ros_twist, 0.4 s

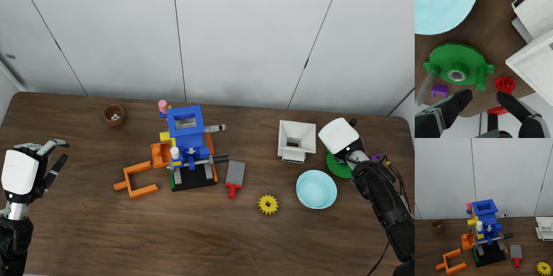R 553 -397 83, 30 -39 -87, 73 68 -5, 29, tips -4 132 181, -6 178 177, -16 123 108, -30 128 112, -51 130 118. L 407 321 248, 66 -46 -59, 54 -26 80, 20, tips 45 142 167, 43 180 163, 39 129 100, 54 131 101, 76 130 103. Camera 102 -56 1005, 44 4 -90, 8 -100 0

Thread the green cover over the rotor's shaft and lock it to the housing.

right_twist: {linear: {x: -0.001, y: -0.005, z: -0.017}, angular: {x: -0.03, y: 0.02, z: -0.01}}
right_gripper: {position: 0.035}
right_thumb: {thumb_x: 0.000, thumb_y: 0.000, thumb_z: 0.000}
right_index: {index_x: 0.000, index_y: 0.000, index_z: 0.000}
right_middle: {middle_x: 0.000, middle_y: 0.000, middle_z: 0.000}
right_ring: {ring_x: 0.000, ring_y: 0.000, ring_z: 0.000}
right_little: {little_x: 0.000, little_y: 0.000, little_z: 0.000}
left_twist: {linear: {x: 0.000, y: 0.000, z: 0.000}, angular: {x: 0.00, y: 0.00, z: 0.00}}
left_gripper: {position: 0.025}
left_thumb: {thumb_x: 0.000, thumb_y: 0.000, thumb_z: 0.000}
left_index: {index_x: 0.000, index_y: 0.000, index_z: 0.000}
left_middle: {middle_x: 0.000, middle_y: 0.000, middle_z: 0.000}
left_ring: {ring_x: 0.000, ring_y: 0.000, ring_z: 0.000}
left_little: {little_x: 0.000, little_y: 0.000, little_z: 0.000}
